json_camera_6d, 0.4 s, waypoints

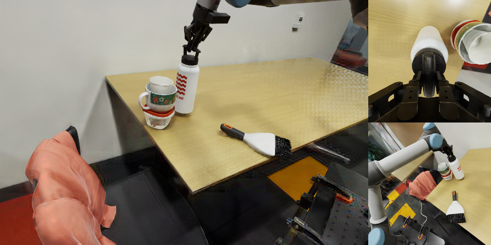R 32 -295 881, -30 68 66, -72 29 -63, 20. Camera 530, 13 -83 -54
{"arm": {"position": [0.032, -0.295, 0.881], "rotation": [0.621, 0.669, -0.408, -0.724, 0.290, -0.626], "gripper": 0.020}}

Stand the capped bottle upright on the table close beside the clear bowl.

{"arm": {"position": [0.020, -0.295, 0.876], "rotation": [0.635, 0.663, -0.395, -0.710, 0.300, -0.638], "gripper": 0.000}}
